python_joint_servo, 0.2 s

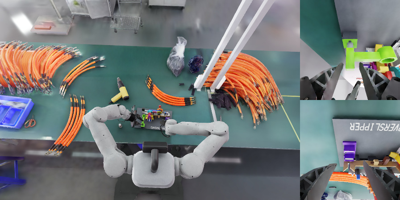R joints 0 -42 -31 -124 -50 6 65, 400 -134 103, 51 -3 -86, 6 100 -1, 58. L joints -16 -57 68 -88 105 24 36, 385 93 93, -8 -70 -71, 100 -10 -2, 37. Camera -104 26 1395, 48 0 -88, 3 -100 1
right.servo_j([0.003, -0.730, -0.541, -2.157, -0.866, 0.098, 1.137])
right.gripper.move(0.058)
left.servo_j([-0.287, -0.989, 1.193, -1.530, 1.837, 0.425, 0.624])
left.gripper.move(0.037)

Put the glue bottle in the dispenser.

right.gripper.move(0.059)
left.servo_j([-0.322, -0.962, 1.207, -1.535, 1.836, 0.428, 0.659])
left.gripper.move(0.038)
